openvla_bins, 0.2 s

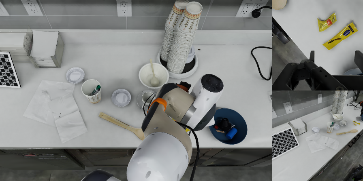R 223 126 1002, -2 44 90, 58 -73 37, 71. Camera 1075, 1 -46 -89

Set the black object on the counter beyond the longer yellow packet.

150 128 128 128 130 132 208
